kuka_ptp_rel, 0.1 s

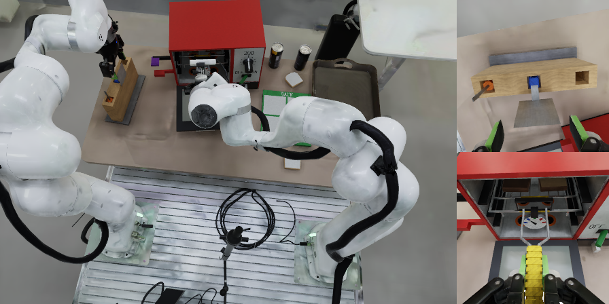R joints 32 11 27 -111 -69 137 95, 457 136 207, 75 14 -65, 17 -98 -1, 20. L joints -14 -14 17 -124 5 111 -84, 483 454 211, 0 0 -100, 100 -7 0, 85. Camera -209 -9 1170, 39 3 -92, 11 -99 2

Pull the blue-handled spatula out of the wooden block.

R: PTP_REL {A1 -0.12, A2 0.96, A3 -0.31, A4 1.25, A5 -0.02, A6 0.05, A7 -0.71}
R: GRIP(0.0)
L: PTP_REL {A1 0.03, A2 0.29, A3 0.05, A4 -0.65, A5 -0.03, A6 0.92, A7 0.04}
L: GRIP(81.0)
